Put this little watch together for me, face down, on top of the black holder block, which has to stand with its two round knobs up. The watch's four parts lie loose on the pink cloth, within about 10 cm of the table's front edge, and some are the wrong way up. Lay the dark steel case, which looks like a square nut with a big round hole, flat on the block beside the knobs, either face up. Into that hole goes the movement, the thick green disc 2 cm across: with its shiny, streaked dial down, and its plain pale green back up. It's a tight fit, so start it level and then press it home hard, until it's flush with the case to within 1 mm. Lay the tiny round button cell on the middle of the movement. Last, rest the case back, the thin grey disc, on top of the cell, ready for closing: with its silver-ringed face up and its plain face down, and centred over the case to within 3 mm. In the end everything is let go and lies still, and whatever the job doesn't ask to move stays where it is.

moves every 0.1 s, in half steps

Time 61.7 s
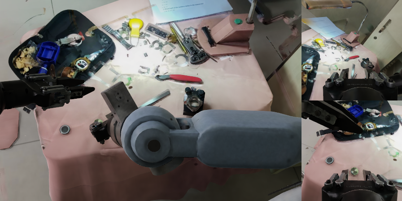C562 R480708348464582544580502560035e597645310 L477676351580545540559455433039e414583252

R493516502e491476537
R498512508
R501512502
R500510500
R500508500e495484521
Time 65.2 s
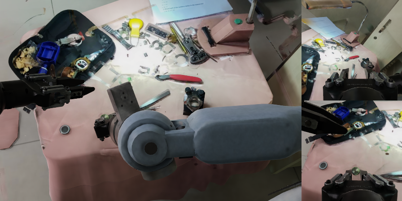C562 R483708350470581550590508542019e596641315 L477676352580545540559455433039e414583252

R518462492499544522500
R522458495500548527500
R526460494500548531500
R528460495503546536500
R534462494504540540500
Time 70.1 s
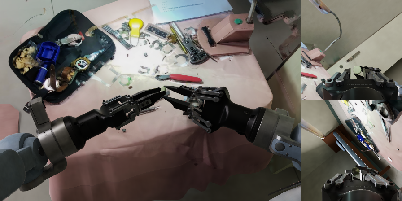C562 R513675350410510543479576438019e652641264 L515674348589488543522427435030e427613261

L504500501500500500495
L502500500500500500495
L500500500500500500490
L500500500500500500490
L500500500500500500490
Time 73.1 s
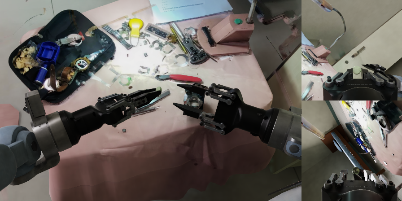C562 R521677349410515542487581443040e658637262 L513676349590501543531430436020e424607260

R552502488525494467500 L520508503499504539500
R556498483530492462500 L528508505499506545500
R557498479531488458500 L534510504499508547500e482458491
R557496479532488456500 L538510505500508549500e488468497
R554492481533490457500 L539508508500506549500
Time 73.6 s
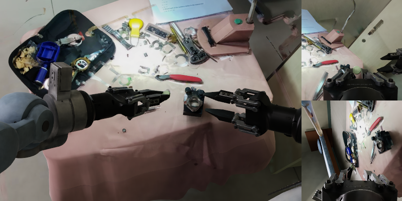C562 R536678345416536542524592468040e672622265 L518683351583541538556448436020e420597260

R549494475532490456500 L544508507500506549500
R549494475532488456500 L545514503500508549500
R547492477531488458500 L548518500500508549500
R547494479531488458500 L547520503500508551500
R543494476532488456500 L545518501499508547500e533506572
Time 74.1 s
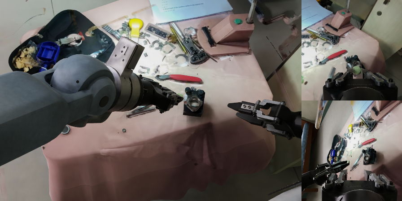C562 R550677341431554548561579499040e681607269 L525689353556575534571477434020e423592272

R541496475532490456500e515464506 L541518502500508541500e543506577
R531494477525490465500e508480500 L532518504500506535500
R523498481519492472500 L526520502499506531500
R517500488513496481500 L518518502499504522500
R509500488507498489500 L514518501500502518500e535474556
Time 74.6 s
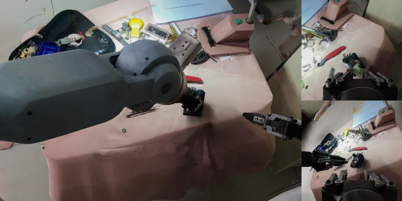C562 R557676338443561555579559517040e682602269 L531694354535588531573496432020e432594287

R505500495503498495500 L505516503501502511500e526464546
L503512503
L493510502
Le504490509
Le504490507
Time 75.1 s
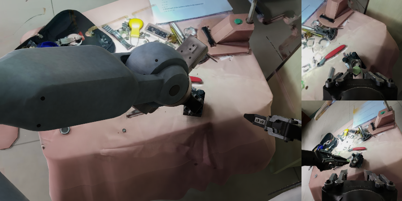C562 R557676337443561555580558518040e683601270 L531696354532589532572499431020e436589293

hold
hold
hold
L511508505500500500490
L517518513
L512514509e524480529
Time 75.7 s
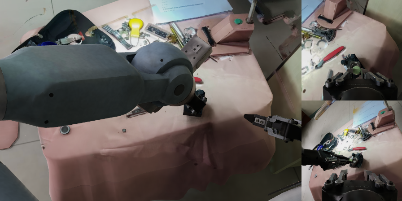C562 R557676337443561555580558518040e683601270 L534698355533589531572498431020e438589295

L504514507e519470530
L498516508
L499514504
L500510502e515482516
L504508501e516476520
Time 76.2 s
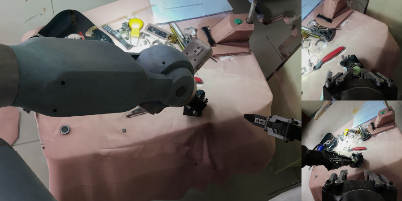C562 R557676337443561555580558518040e683601270 L534701356533589532572498431020e441585300

L500506502
L500504502
L501504502
L504504501e515482516
L502504500503500497490e510482511
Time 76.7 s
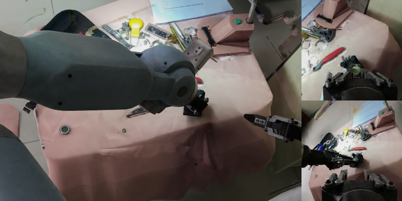C562 R557676337443561555580558518040e683601270 L535702357533589532572498431020e443582302

L498504500505500495490
L495504495508500492490
L498504493511500488490
L497510487504500493490
L496512484
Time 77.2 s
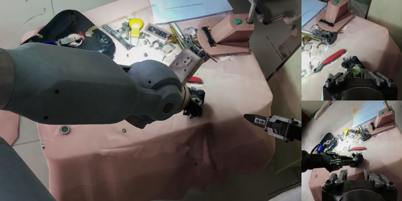C562 R557676337443561555580558518040e683601270 L534702358538584538572499431020e441583300

L498512485
L497512487
L497510487
L497510487
L497510487
L497510487
L497510487
L497510487
L497510487
L497510487
L497510487
L497510487
L497510487
L497510487
L499504496
L501498502
L501498502500500502514
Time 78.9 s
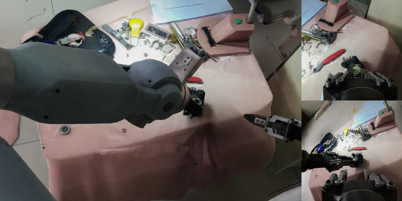C562 R557676337443561555580558518040e683601270 L535702358538584538572498431020e441583300

L501498502500500500505
L498492500
L494490499
L496486499
L502484500
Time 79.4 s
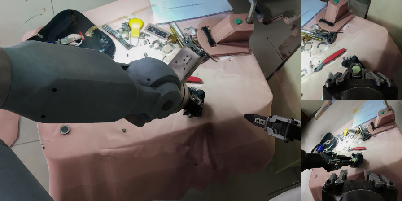C562 R557676337443561555580558518040e683601270 L534701357538585537572498431024e440582299

L501488502
L501490504
L501494504
L503494505
L500494506
L500494506
L501494504
L501494504
L500494506
L500494506
L500494506
L500494506
L500494506
L501496504
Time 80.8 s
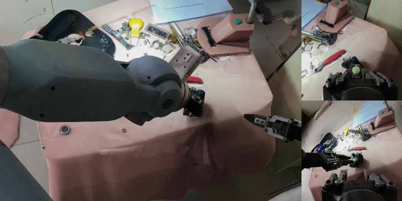C562 R557676337443561555580558518040e683601270 L534699357538584538572498431024e440581299

hold
hold
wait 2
L500500500500500500486
L498500501500500500486
L498506501500500500490
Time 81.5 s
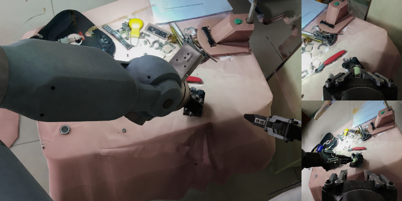C562 R557676337443561555580558518040e683601270 L534699358538584538572498431012e440581299

L498510501
L499514498
L501516494
L498518491
L497516489498500501500
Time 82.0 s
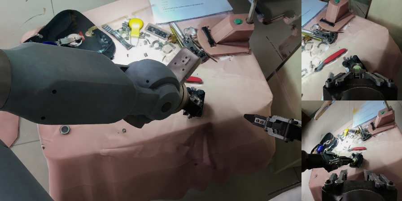C562 R557676337443561555580558518040e683601270 L534702357538584538572498431011e440583299

L496512491
L495516488
L493518486495502503500
L494518484
L492520484
L490522481
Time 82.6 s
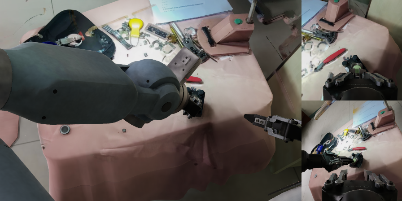C562 R557676337443561555580558518040e683601270 L534702357538584538572498431011e440583299

L491522479495500503500
L491524479493500502500
L491522479493500502500
L491522479495500503500
L491522479495500503500
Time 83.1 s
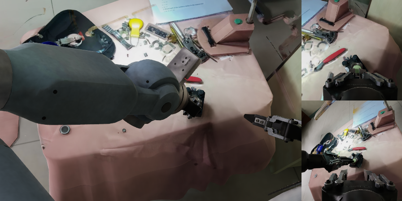C562 R557676337443561555580558518040e683601270 L534702357538584538572498431011e440583299

L491522479495500503500
L491522479495500503500
L491522479495500503500
L491522479495502503500
L491522479493502502500
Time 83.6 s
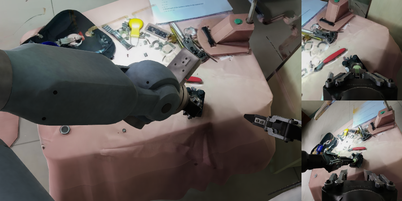C562 R557676337443561555580558518040e683601270 L534702357538584538572498431011e440583299

L491522479493500502500
L491522479495500505500
L491522479495500505500
L491522479495500503500
L491522479493500502500
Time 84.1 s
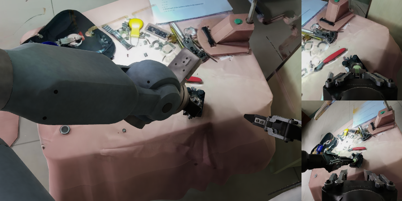C562 R557676337443561555580558518040e683601270 L534702357538584538573498431010e440583300

L491522479493502502500
L491522479495502503500
L491522479
L491522479495500503500
L491522479495500503500
L491522479495500503500
L495510488498500501500
L500498498500500500500
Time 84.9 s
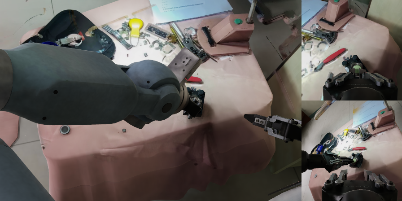C562 R557676337443561555580558518040e683601270 L534702357538584538572499431010e440583299

L502490500
L501484502
L497476503
L494476499
L476478490e470490472
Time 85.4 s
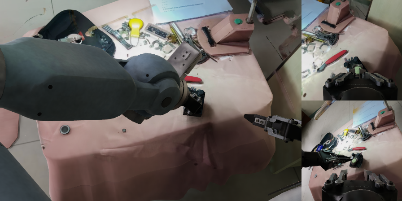C562 R557676337443561555580558518040e683601270 L532698357538584538572499431010e438580298

L459480482e460488461
L436488474498500500510
L426496467498502501510
L406510462497500503508
L402516457e448496421
